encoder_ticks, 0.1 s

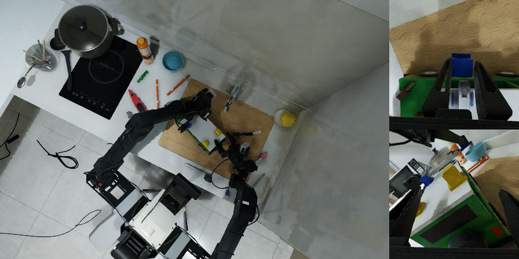R joints 26 127 -75 -74 51 27, 458 15 121, 26 96 10, 76 -14 -64, 93. L joints -26 109 -117 34 20 -6, 523 172 156, 57 -8 -82, -12 -99 1, 24. Camera 237 8 1458, 12 10 -99, 65 -76 1
2343,3489,1196,1203,2630,2357,93,1747,3291,719,2436,2281,1980,24

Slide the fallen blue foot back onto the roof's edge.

2343,3489,1196,1203,2630,2358,93,1742,3295,735,2416,2290,1971,0
